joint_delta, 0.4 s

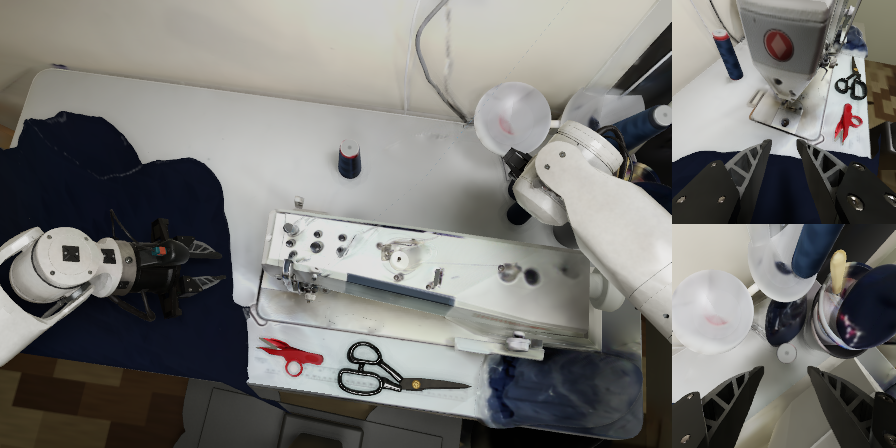R joints 6 -35 -18 -94 156 10 -71, 496 -297 173, 30 -21 -93, -57 -82 0, 54. L joints 107 -11 -80 -117 -36 19 -39, 320 192 115, 23 -63 -74, -94 -34 0, 31. Camera 164 -26 985, 28 4 -96, 14 -99 0

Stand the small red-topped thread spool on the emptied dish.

R491496497520495497511501 L500500500500500500500501
